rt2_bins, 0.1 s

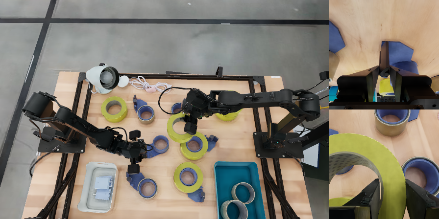R 80 -53 139, 13 56 -82, 98 -20 1, 25. L -73 116 43, 2 -57 -82, 100 4 -1, 19. Camera -305 20 1040, 42 1 -91, 2 -100 0

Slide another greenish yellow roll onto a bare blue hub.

0 123 138 126 129 128 134 255 128 128 128 128 128 128 255
